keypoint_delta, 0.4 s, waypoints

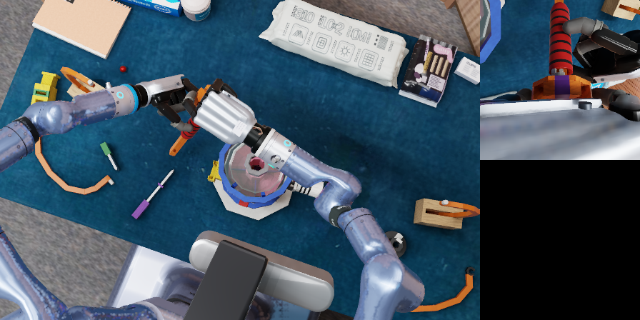R -54 1070 295, -25 86 44, -88 -39 26, 67, tips -23 64 137, -29 148 136, -29 84 76, -47 87 73, -63 88 64. L -95 1143 276, 76 19 -62, 48 48 73, 29, tips 32 83 133, 38 132 132, 36 85 76, 53 87 71, 71 91 66. Camera 1363, 0 99 17, 100 0 0

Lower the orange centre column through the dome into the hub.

R510505498440473525518504490t500500500i500500500 L511507514470465452493492498t500500500i500499500
